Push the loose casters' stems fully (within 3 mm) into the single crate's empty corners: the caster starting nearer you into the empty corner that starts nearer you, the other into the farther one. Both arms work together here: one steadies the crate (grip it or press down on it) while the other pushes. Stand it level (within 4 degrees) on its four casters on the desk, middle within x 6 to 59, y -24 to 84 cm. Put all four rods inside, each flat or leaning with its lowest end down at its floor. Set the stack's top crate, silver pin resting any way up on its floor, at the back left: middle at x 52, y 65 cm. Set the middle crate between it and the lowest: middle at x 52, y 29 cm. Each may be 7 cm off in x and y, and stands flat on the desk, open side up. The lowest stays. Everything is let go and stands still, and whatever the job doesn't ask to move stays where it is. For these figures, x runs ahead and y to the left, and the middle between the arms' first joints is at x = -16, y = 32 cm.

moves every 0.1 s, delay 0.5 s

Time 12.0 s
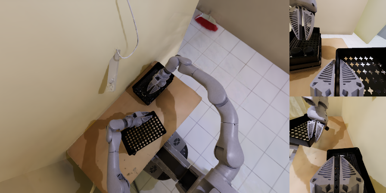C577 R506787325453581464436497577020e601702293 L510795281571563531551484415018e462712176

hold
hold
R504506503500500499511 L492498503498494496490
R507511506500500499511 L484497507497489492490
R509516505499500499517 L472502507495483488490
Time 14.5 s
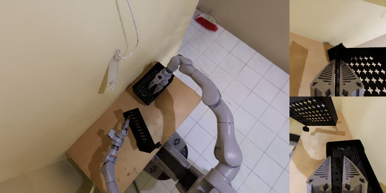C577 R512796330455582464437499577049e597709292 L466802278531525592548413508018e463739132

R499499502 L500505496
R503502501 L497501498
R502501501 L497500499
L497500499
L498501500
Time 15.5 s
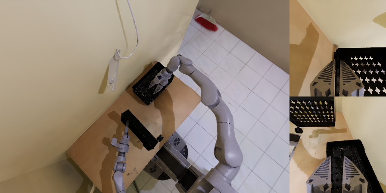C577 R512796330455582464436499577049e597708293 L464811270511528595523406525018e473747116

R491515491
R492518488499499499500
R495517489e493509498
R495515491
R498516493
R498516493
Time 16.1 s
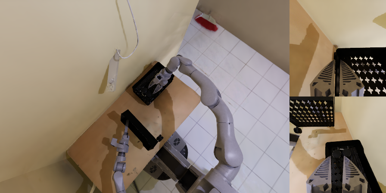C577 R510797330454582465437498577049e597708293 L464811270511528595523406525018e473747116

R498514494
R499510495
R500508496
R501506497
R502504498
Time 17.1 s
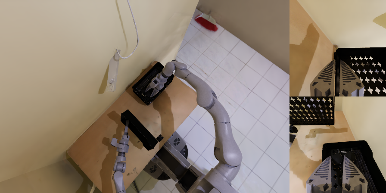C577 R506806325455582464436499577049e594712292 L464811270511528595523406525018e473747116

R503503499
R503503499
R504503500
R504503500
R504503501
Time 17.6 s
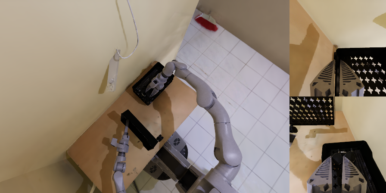C577 R505806325455581464436499577043e594712291 L464811270511528595523406525018e473747116

R504503501
R504503501
R503503500
R503502500
R503502500
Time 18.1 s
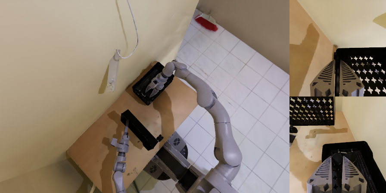C577 R505806324455581464436499577043e594712292 L464811270511528595523406525018e473747116

R503502500
R503502500
R503502500
R504487501
R505472502
R500455504
R497448504500500503490
R491449493502502509490
R486453484503505514490
R478459471503507521490
R474469467504508525490
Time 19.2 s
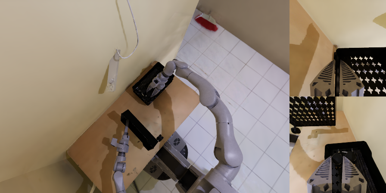C577 R507800324457582463436500577043e598707292 L464811270511528595523406525018e473747116

R474477461504508526490e561517476
R473478461504508525490e550523475
R474484464502505517490
R476491467500503509490
R478493475500501504490
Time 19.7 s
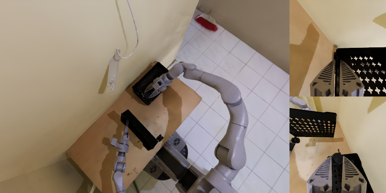C577 R502783317438573471443484580043e617695291 L464811270511528595523406525018e473747116

R482496480
R484495485
R484493486
R489493492
R494494497
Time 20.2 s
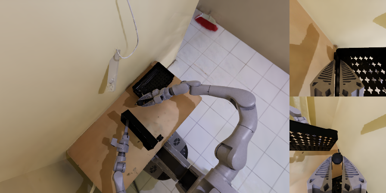C577 R489776300418553481458465584043e634701284 L464811270511528595523406525018e473747116

R497494501
R497494501
R497495502e498495501
R498497501e498495501
R498496501
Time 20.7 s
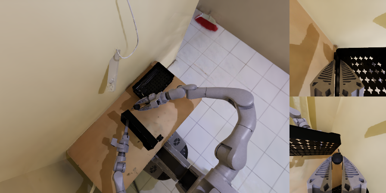C577 R484776293418554480457465583043e631700286 L464811270511528595523406525018e473747116

hold
hold
hold
hold
hold
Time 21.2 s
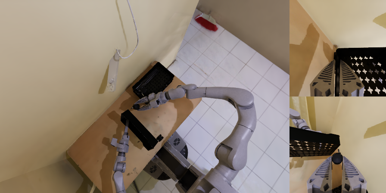C577 R483774294417553481458465584043e631699286 L464811270511528595523406525018e473747116

hold
R498498500
R497496500
R496495499499500501490
R495495499
R495496497e494491504
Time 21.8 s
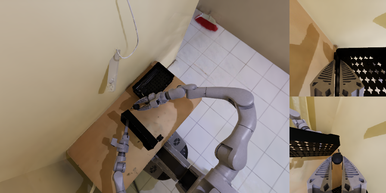C577 R483774293417553480458465584043e631699286 L464811270511528595523406525018e473747116

R495499495e493490504
R492494496
R493496494
R495500492
R495501493
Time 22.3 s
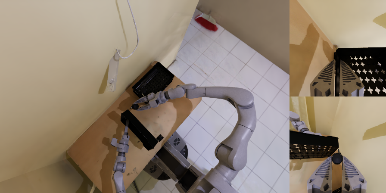C577 R482772293417552480459466584043e630698286 L464811270511528595523406525018e473747116

R493499492
R492498492e491491504
R492498492e491490504
R491495490 L501498500
R494496491 L502498500
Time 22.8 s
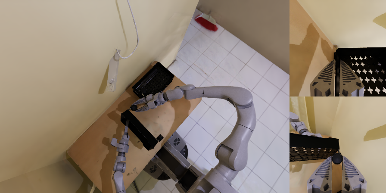C577 R479771291417552480459466584043e628695288 L464811270511528595523406525018e473747116

R498498494 L503499500
R499498495 L503499500
R499498495 L503499500
R499498495 L503499500
R499498495 L503499500
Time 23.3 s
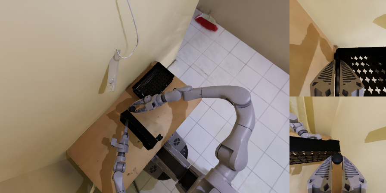C577 R476771289417552481459466584043e625692289 L463811270510528595523406525018e473747116

R499498495 L503499500
R499498495 L503499500
R499499495 L503499500
R499499495 L503499500
R499498495 L503499500
R499498495 L503499500
R499498495 L503499500
R502500498500499500517 L503499500
R506501502500499500517 L503499500
R519493505500499500515 L503499500
R531485509
R535485522499500497500 L503486501
R535491534498501495500 L505472503
R531508549497502491500 L505463504501499500490
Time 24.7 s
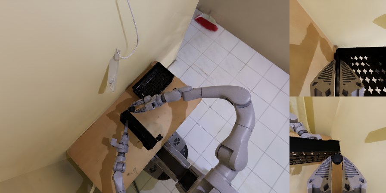C577 R475771288417552481459465584044e625692289 L463811270510528595523406525018e473747116

R526519555496502489500 L505463503
R523525555495501488500 L504462503501498499490
R525531552494501487500 L504462503e504498489
R526533552495501486500 L503466503501498500490e504500491
R526534551495501486500 L507470502
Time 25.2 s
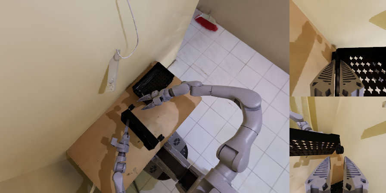C577 R491767298420556478456471585058e634694284 L466803271511528595523406525018e473745114

R520538547495501486500 L503482501
R516545543495500486500 L497493501
R502547520496500490500 L496500500
R491549501497500494500e457550493 L496500500
R493534492498499497500 L495500500
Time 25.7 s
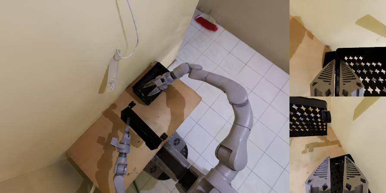C577 R502777326432569475455487588058e619694290 L469785272510526596522405524018e473744109

R506522493499499497500 L496500500
R506509497 L497500500
R504505498 L497500500
R504504499
R503505498
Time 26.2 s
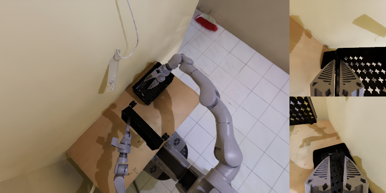C577 R502791340440575472455498589058e596709292 L470782273510526596522405523018e473743108

R503504498
R501502498
hold
hold
R500499502
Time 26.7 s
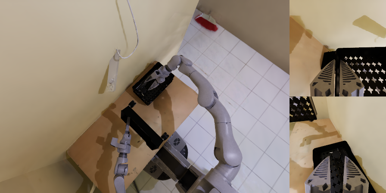C577 R503795339441576472455499589058e595712292 L469782272509526596521405524018e473743108

R500499502
R500499502
hold
hold
hold
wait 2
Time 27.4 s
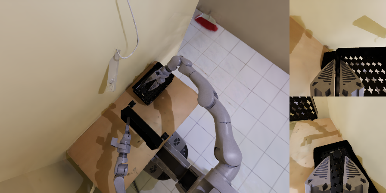C577 R503796338442576471454499589058e595712292 L469782272509526596521405524018e473743108

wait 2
R493508495
R486517491
R485521489
R487519491e483519493
R488516494e483520492
R498522496e484519491
R499516495e486512493
R501512495e489507495
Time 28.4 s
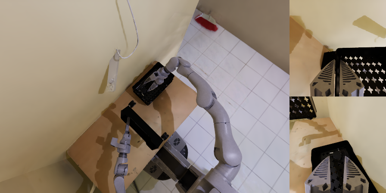C577 R500799337442576471454499589058e593714291 L469782273509526596521405524018e473743108

R503508498e492503497
R504506499e493500498
R500501499499500499463e493499499
R499500499499500500463e494498499
R495496502501499501478
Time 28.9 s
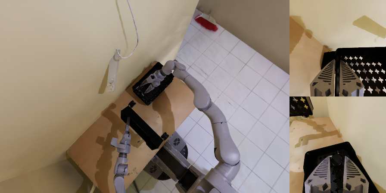C577 R494804334441576471454498589058e588721288 L469782273509526596521405524018e473743108

R495496501501499501478
R497497500500500501478e500497501
R502501500e502496502
R497495502
R496495502
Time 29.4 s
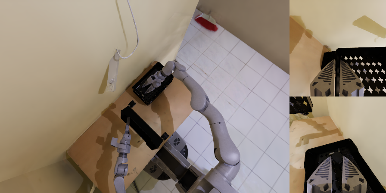C577 R496807334443577470455501589043e587723287 L469782273509526596521405524018e473743108

R498497502
R499498501
R498497501
R498498501
hold
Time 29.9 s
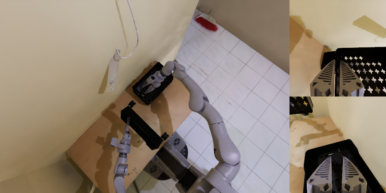C577 R495806334443576470454500589043e586722287 L469782273509526596521405524018e473743108

hold
R501502500
hold
R502502498
hold
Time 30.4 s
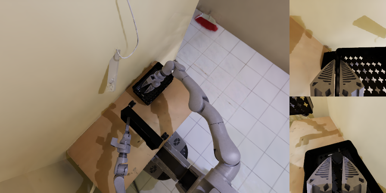C577 R495805334442576471454500589043e586721288 L469782273509526596521405524018e473743108

hold
R499498503
R500499502e498502499
hold
R505505499
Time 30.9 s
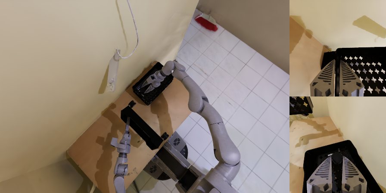C577 R495806334443576470454500589043e586722287 L469782273509526596521405524018e473743108

R502503498
hold
hold
hold
hold
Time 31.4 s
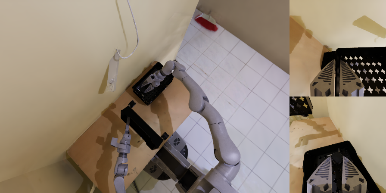C577 R495805334442576471454499589043e586722288 L469782273509526596521405524018e473743108

hold
hold
hold
R502483501
R503467502
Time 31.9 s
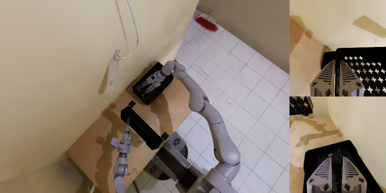C577 R495806334442576470454500589043e586722288 L469782273509526596521405524018e473743108

R501447503
R500443503502500502490
R496452486505499510490
R492463470509498518490
R489479451510497524490e574493488
R485488445511496527490e564513482
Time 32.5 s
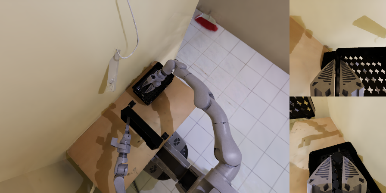C577 R496799333443577470454501589043e593712291 L469782273509526596521405524018e473743108

R489501443510497526490
R492508440510497525490
R489508445507497519490
R486507450504497513490
R483504463501498506490
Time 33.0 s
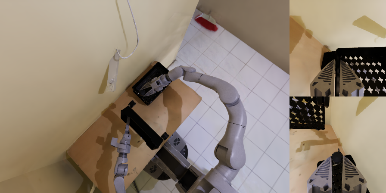C577 R493785321427565478454477586043e617698291 L469782273509526596521405524018e473743108

R482501471
R483498481
R484495484
R490495491
R494495498
